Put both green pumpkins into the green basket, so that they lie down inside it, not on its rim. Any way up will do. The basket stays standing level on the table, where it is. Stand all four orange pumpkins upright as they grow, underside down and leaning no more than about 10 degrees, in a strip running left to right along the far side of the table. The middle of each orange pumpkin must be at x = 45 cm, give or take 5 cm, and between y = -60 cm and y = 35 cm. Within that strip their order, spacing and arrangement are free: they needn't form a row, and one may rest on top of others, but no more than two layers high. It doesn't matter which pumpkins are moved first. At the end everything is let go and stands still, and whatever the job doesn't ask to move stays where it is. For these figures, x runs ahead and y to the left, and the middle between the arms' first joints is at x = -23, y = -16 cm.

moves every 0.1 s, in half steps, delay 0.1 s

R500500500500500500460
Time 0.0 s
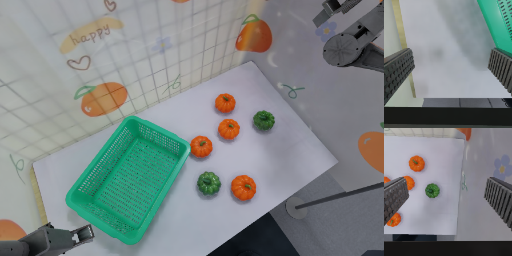C563 R584591373483595528585500553082e577579335 L424662245500600501586500551081e422642211

R498504499498498499460
R498504499498498499460
R500502500500500500478
R501502498
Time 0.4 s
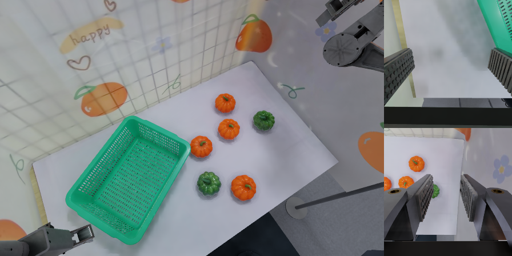C563 R584591373483595528585500553029e577579335 L424662245500600501586500551081e422642211

hold
hold
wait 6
R497506505499498497500e500506500
R493520519503496490500e498524499
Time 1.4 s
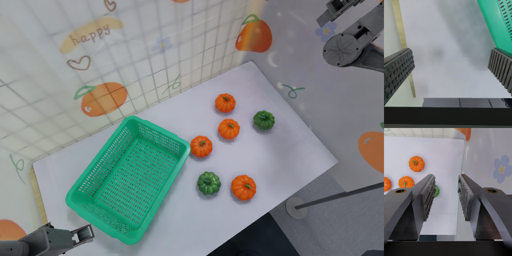C563 R584591373483595528585499553027e577581335 L424662245500600501586500551081e422642211

R488540535507492481500e498548496
R478562548507486476500e500568493
R462582554508482475500e503586488
R445604553508478475500e508600484
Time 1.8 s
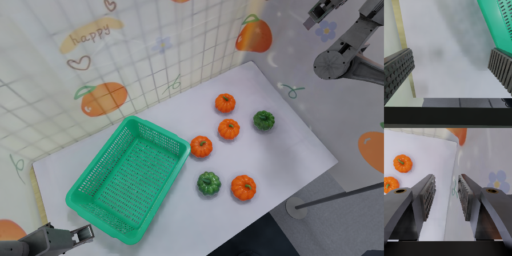C563 R580601383495594533579484559027e577591334 L424662245500600501586500551081e422642211

R425624543506474478500e512606477
R406644527502472485500e518608471
R397660503497470493500e522606467
R395666476491472499500e526598462
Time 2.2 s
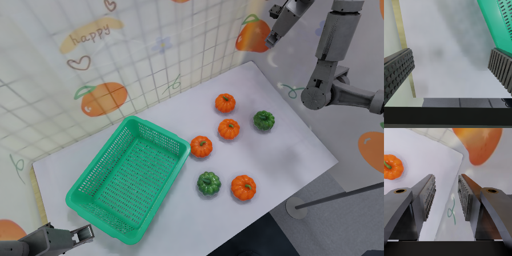C563 R561628391499593537563472572027e580613329 L424662245500600501586500551081e422642211

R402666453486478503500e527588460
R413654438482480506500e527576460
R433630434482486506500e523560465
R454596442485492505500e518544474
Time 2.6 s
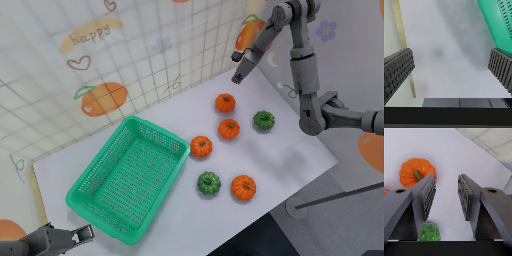C563 R540661382490596527551482584027e585631321 L424662245500600501586500551081e422642211

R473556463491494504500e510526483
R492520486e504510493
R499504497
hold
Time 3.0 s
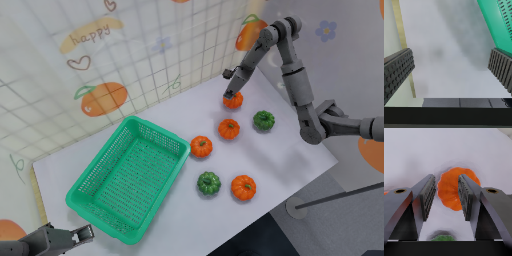C563 R535672375488597521548487587027e587636318 L424662245500600501586500551081e422642211

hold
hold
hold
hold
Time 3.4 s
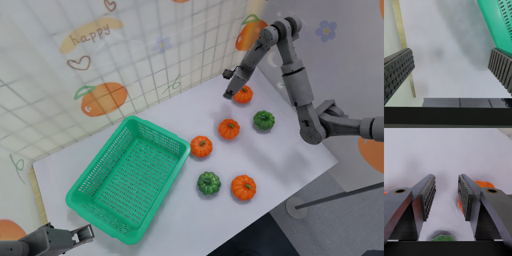C563 R535672375487597521548487587027e587636318 L424662245500600501586500551081e422642211

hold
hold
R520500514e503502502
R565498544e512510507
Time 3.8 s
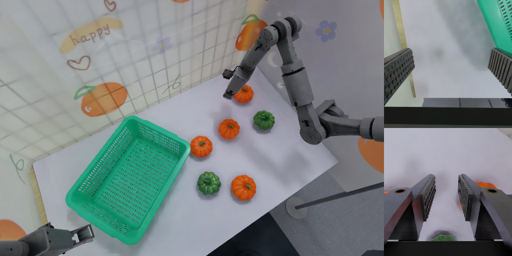C563 R535671376487597521548488587027e587636318 L424662245500600501586500551081e422642211

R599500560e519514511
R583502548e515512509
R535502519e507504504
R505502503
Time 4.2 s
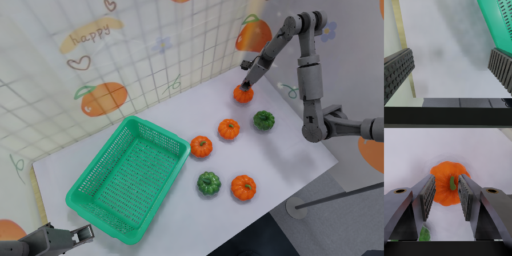C563 R552672385488597521549487587027e590638320 L424662245500600501586500551081e422642211

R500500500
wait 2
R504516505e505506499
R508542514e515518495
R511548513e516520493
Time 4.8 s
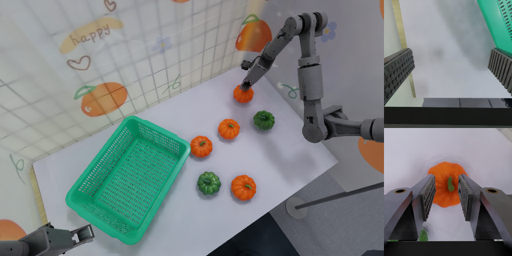C563 R552674387487597522548487587027e591639320 L424662245500600501586500551081e422642211

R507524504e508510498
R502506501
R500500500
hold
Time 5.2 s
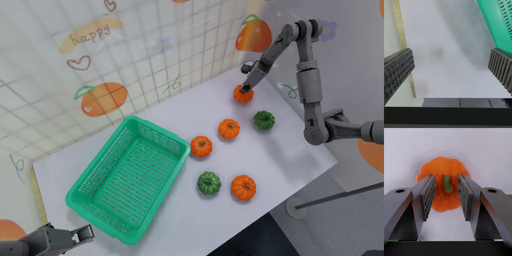C563 R553679388488597521548488587027e593641319 L424662245500600501586500551081e422642211

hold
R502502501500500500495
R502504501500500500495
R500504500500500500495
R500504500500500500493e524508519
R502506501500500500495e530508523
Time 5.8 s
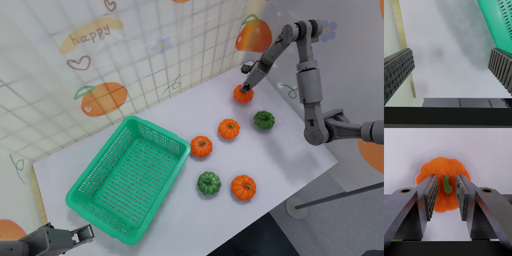C563 R553679388487597521548488587021e593642319 L424662245500600501586500551081e422642211

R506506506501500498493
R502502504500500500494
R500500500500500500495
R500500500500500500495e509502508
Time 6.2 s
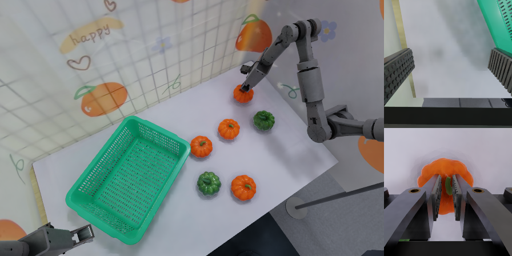C563 R552680388487597521548488587012e597643322 L424662245500600501586500551081e422642211

R500502500500500500495e510502506
R503502502500500500495
R501500498500500500495
hold
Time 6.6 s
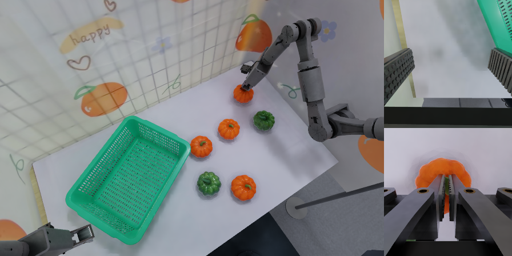C563 R553680388487597521548487587004e597643323 L424662245500600501586500551081e422642211

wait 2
R500500500500500500507
hold
R499484502e487490499
R499454502e462474493
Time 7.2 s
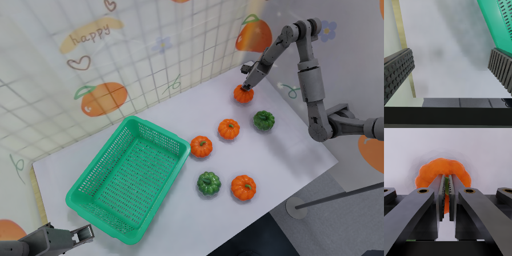C563 R553680388488597521548487587004e597642322 L424662245500600501586500551081e422642211

R497450498e459470491
R494474499e480486495
R497494501
hold
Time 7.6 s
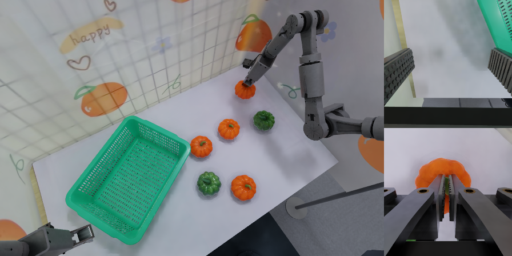C563 R553673388487597521548487587004e591638322 L424662245500600501586500551081e422642211

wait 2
R503502514500508500500e499494506
R512506549500528500500e495480520
R524512584498546499500e493462535
R533514604498556499500e491448546
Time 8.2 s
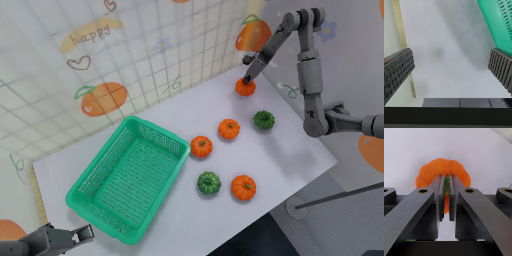C563 R555674395491597522561488578004e591636324 L424662245500600501586500551081e422642211

R532512599500556500500e492444544
R524508576502544501500e494452536
R515504544500526500500e498468522
R505500515499510502500e498486511
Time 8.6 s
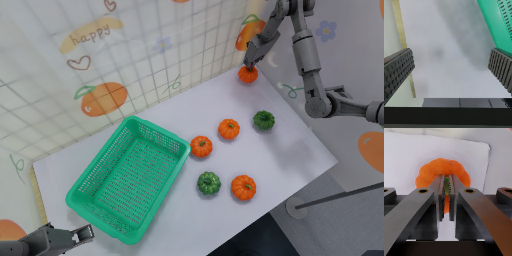C563 R561677414499597524585488551004e589626332 L424662245500600501586500551081e422642211

hold
hold
hold
hold
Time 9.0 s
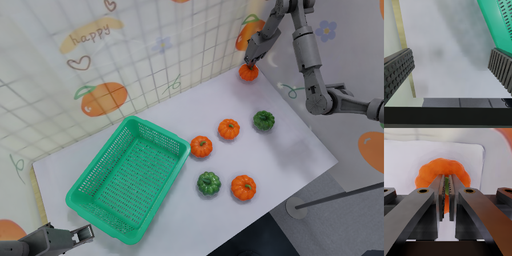C563 R562676415499597525587488548004e589624333 L424662245500600501586500551081e422642211

R500508500
R500516500
R502512501
R500506500
R500502500500500500525
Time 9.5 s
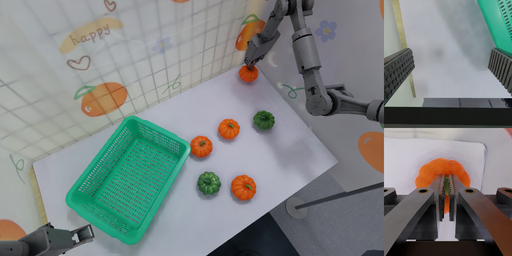C563 R562679416500597525587488548004e590625333 L424662245500600501586500551081e422642211

R500502500500500500525
R500502500500500500519
R500500500500500500505
R500488500
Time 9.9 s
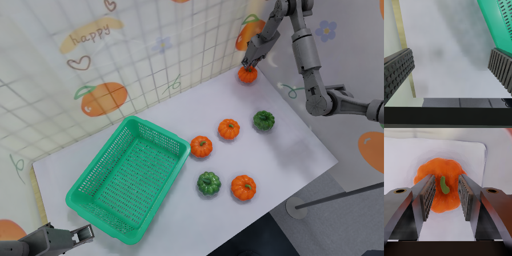C563 R562679416500597525587488548027e590625333 L424662245500600501586500551081e422642211

R500476500
R499484502
R499482502e508496510
R500474500e509494512
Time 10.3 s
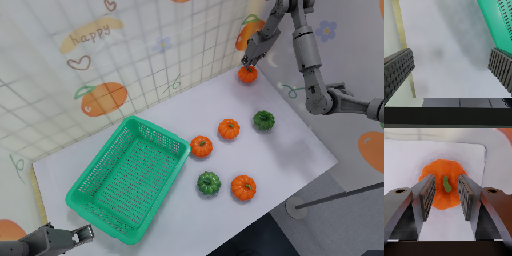C563 R562676415499597524587489549027e589624333 L424662245500600501586500551081e422642211

R503472502
R502472501
R499480502
R499492502
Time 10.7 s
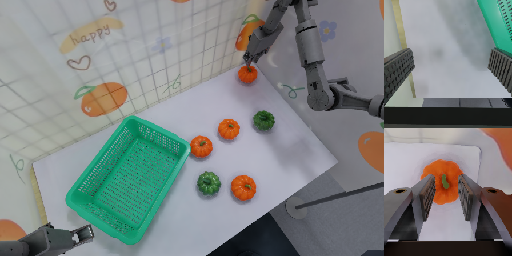C563 R562671415499597524587489548027e590622335 L424662245500600501586500551081e422642211

hold
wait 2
R486506473497500501500e496510491
R446514400487500506500e489532463
R406522315477500512500e482556433
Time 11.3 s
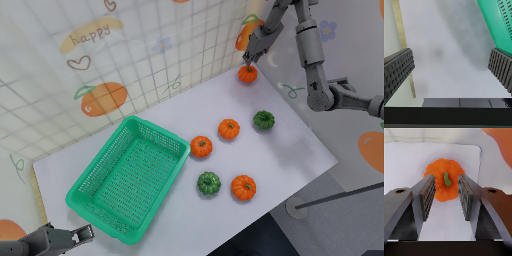C563 R559670409498598522587491548027e589624333 L424662245500600501586500551081e422642211

R397520253472496511500e479568410
R415512231469490509500e482566403
R444502260473488507500e487550413
R475496347484492504500e492530444
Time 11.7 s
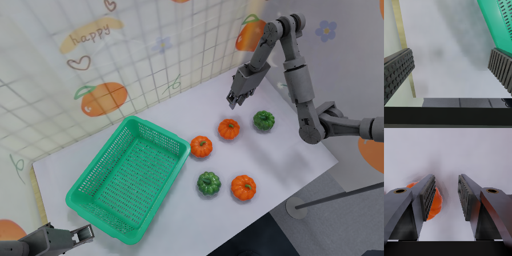C563 R540673357490600499585509552027e586636317 L424662245500600501586500551081e422642211

R493498442495496501500e497510477
R498500492
hold
hold
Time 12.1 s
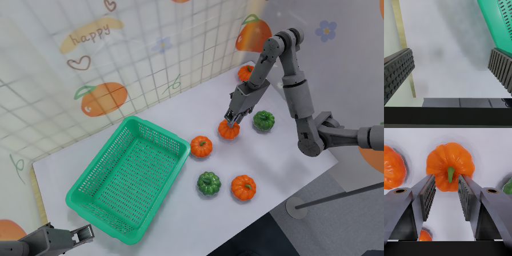C563 R538673343489599494583512554027e585639310 L424662245500600501586500551081e422642211

hold
R501514503e504504498
R498536508e509512494
R498540508e509514494
R499520502e504506498
R500504500
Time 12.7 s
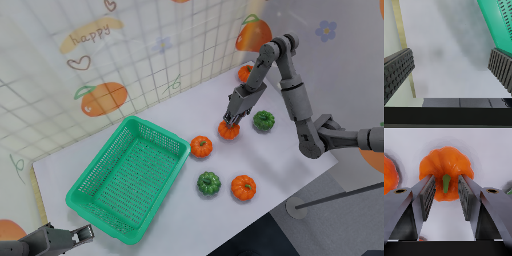C563 R537679345489599495584512553027e586641310 L424662245500600501586500551081e422642211

hold
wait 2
R498506496500500500495
R496512495500500500495
R498510496498500499495e519506519
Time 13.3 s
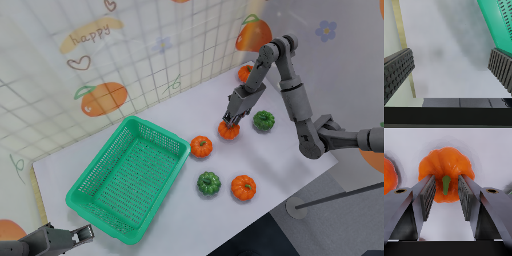C563 R537680345489599495584512553025e587641310 L424662245500600501586500551081e422642211

R501504498498502499493e524506531
R504502505501500498495
R502502501500500500493
R500502500500500500494
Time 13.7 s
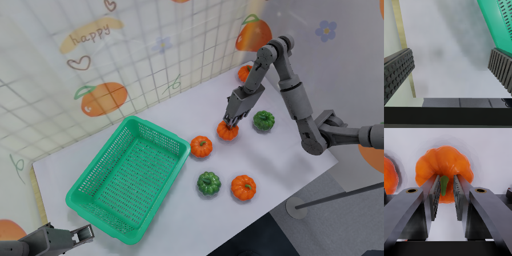C563 R537680345489599494584512553016e589642313 L424662245500600501586500551081e422642211

R500500500500500500495
R500500500500500500495
R500500500500500500495
R500500500500500500495
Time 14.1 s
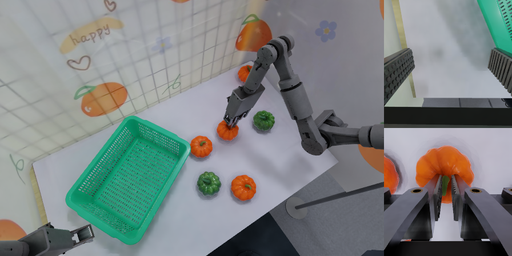C563 R536680345489599494584513553009e589642313 L424662245500600501586500551081e422642211

R500500500500500500495
R502488501
R502478501
R500474500
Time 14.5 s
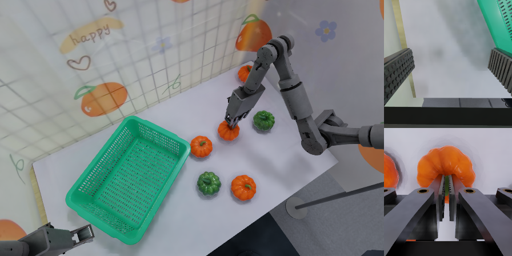C563 R537680344490599493584512553004e589642313 L424662245500600501586500551081e422642211

R497470501502500501507e511488532
R497470501e514486539
R503484507
R502496504
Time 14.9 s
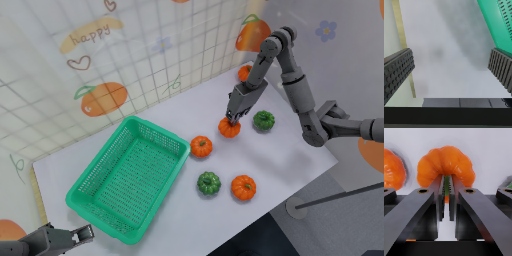C563 R537674344489599494584512553004e590639318 L424662245500600501586500551081e422642211

hold
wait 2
R495500516500508500500e497494505
R493500559500530500500e493482515
R492500605502554501500e487468525
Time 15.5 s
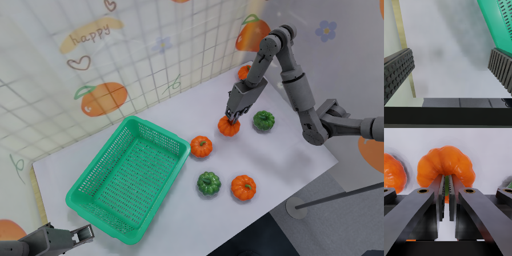C563 R536674348489599495587512547004e590638320 L424662245500600501586500551081e422642211

R498502639502572501500e484456535
R508506652500580500500e483446539
R520508648499580502500e482440541
R523508628499574502500e484440537
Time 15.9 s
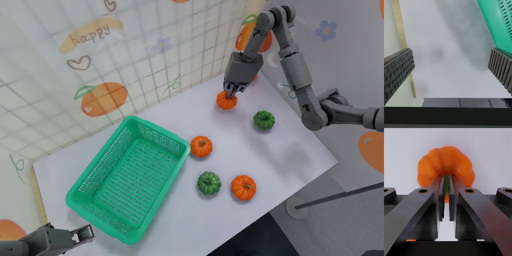C563 R537675378487599503599513493004e587628326 L424662245500600501586500551081e422642211

R522510600497560501500e488444532
R515508568497544501500e492454525
R506504536499526502500e496472514
R502500513499508502500e497488505
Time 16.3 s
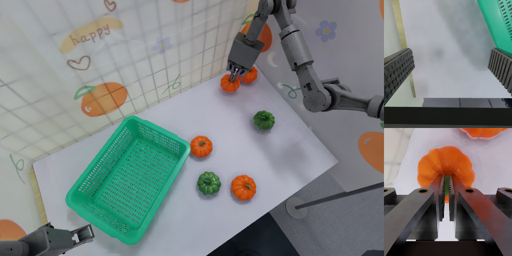C563 R542678398489599507588513453004e584618332 L424662245500600501586500551081e422642211

hold
hold
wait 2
R500508500
R500516500
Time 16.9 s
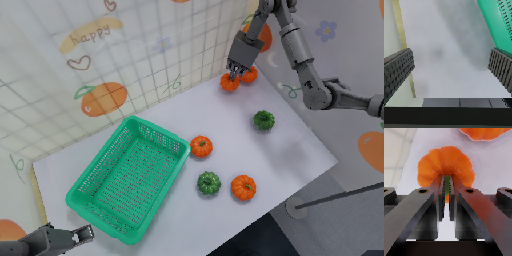C563 R541678399488599507586513451004e584617333 L424662245500600501586500551081e422642211

R500510500
R501506498
R500504500500500500525
R500502500500500500525
